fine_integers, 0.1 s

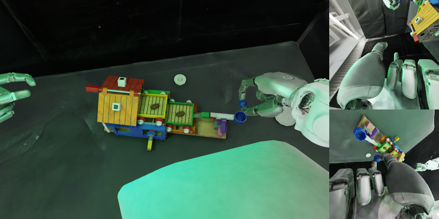R 405 -193 210, 8 37 -92, -97 23 1, 18, tips -44 -81 196, -43 -108 197, -25 -78 97, -5 -81 91, 14 -86 82. L 479 313 312, -2 -99 -13, 83 6 -56, 39, tips -49 71 197, -48 119 197, -27 76 99, -5 78 94, 13 84 84. Camera 159 60 799, 41 -7 -91, -17 -98 0
40465,-19332,20989,-17476,22105,3520,1794,-4374,-8135,19628,-4292,-10829,19691,-2521,-7800,9688,-465,-8089,9150,1356,-8626,8166,47861,31251,31224,9475,17530,-15488,3948,-4932,7073,19694,-4826,11873,19725,-2651,7611,9855,-547,7843,9396,1284,8424,8394

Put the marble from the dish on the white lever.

40527,-19518,20571,-17450,22082,3478,165,-4380,-8125,19632,-4290,-10824,19689,-2524,-7806,9683,-465,-8089,9150,1356,-8626,8166,47853,31246,31212,9485,17541,-15474,4016,-4930,7078,19693,-4797,11794,19708,-2651,7611,9855,-547,7843,9395,1277,8435,8384
